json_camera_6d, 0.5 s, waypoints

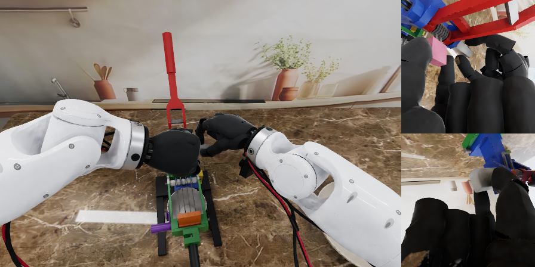R -1 31 560, -87 40 27, 13 73 -67, 14, tips 11 -136 196, 18 -153 184, -25 -133 94, -8 -135 88, 8 -125 80. L -44 55 527, -3 34 94, 99 -14 9, 19, tips -4 135 197, 4 158 188, -23 131 94, -13 128 84, 4 124 76. Camera 625, 0 -69 -73
{"right": {"position": [-0.001, 0.031, 0.560], "rotation": [0.467, 0.545, 0.696, 0.135, 0.734, -0.666], "gripper": 0.014, "thumb": [0.011, -0.136, 0.196], "index": [0.018, -0.153, 0.184], "middle": [-0.025, -0.133, 0.094], "ring": [-0.008, -0.135, 0.088], "little": [0.008, -0.125, 0.080]}, "left": {"position": [-0.044, 0.055, 0.527], "rotation": [-0.157, -0.929, 0.335, 0.987, -0.136, 0.087], "gripper": 0.019, "thumb": [-0.004, 0.135, 0.197], "index": [0.004, 0.158, 0.188], "middle": [-0.023, 0.131, 0.094], "ring": [-0.013, 0.128, 0.084], "little": [0.004, 0.124, 0.076]}}

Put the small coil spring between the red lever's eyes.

{"right": {"position": [0.005, 0.032, 0.564], "rotation": [0.474, 0.545, 0.692, 0.136, 0.731, -0.669], "gripper": 0.024, "thumb": [0.009, -0.135, 0.196], "index": [0.017, -0.155, 0.185], "middle": [-0.025, -0.133, 0.094], "ring": [-0.008, -0.135, 0.088], "little": [0.008, -0.125, 0.080]}, "left": {"position": [-0.045, 0.054, 0.527], "rotation": [-0.148, -0.934, 0.325, 0.988, -0.125, 0.089], "gripper": 0.024, "thumb": [-0.004, 0.135, 0.198], "index": [0.004, 0.158, 0.188], "middle": [-0.023, 0.131, 0.094], "ring": [-0.013, 0.128, 0.084], "little": [0.004, 0.124, 0.076]}}
